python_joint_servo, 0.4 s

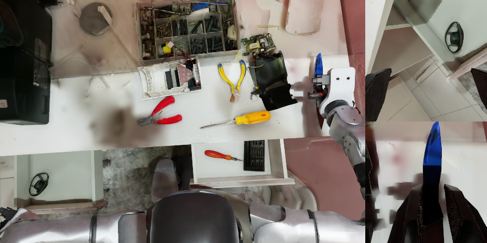R joints 66 -103 -60 -8 106 28 -10, 294 -334 55, 70 -11 -70, -5 -99 11, 20. L joints 6 115 -127 35 -54 -79 36, 20 487 48, 51 37 -77, -60 -48 -63, 81. Camera 151 -6 703, 11 5 -99, -6 -100 -5
right.servo_j([1.158, -1.801, -1.056, -0.144, 1.843, 0.482, -0.170])
right.gripper.move(0.020)
left.servo_j([0.099, 2.015, -2.224, 0.612, -0.936, -1.384, 0.622])
left.gripper.move(0.081)

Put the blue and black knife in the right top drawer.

right.servo_j([1.066, -1.579, -1.300, -0.423, 1.566, 0.815, 0.060])
right.gripper.move(0.000)
left.gripper.move(0.082)
